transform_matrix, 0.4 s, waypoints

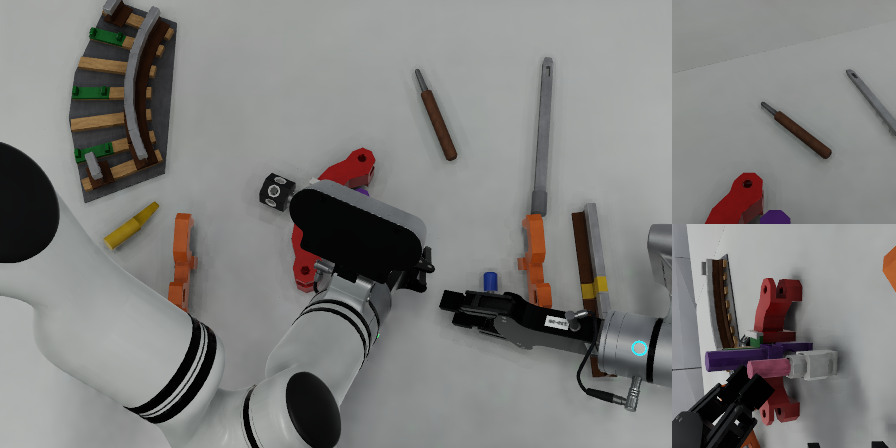R 299 -111 49, 31 84 -44, -16 -41 -90, 35. L 362 -49 87, 63 -31 -71, -43 -90 1, 29. Camera 110 14 790, 35 0 -93, 0 -100 0
right matrix: 0.938 -0.157 0.310 0.299 -0.347 -0.408 0.844 -0.111 -0.006 -0.899 -0.438 0.049; gripper: 0.035
left matrix: 0.645 -0.435 0.628 0.362 -0.302 -0.901 -0.313 -0.049 0.702 0.012 -0.712 0.087; gripper: 0.029

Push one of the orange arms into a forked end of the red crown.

right matrix: 0.938 -0.157 0.308 0.299 -0.346 -0.407 0.845 -0.111 -0.007 -0.900 -0.436 0.049; gripper: 0.036
left matrix: 0.647 -0.425 0.633 0.344 -0.300 -0.905 -0.301 -0.027 0.701 0.005 -0.713 0.107; gripper: 0.030
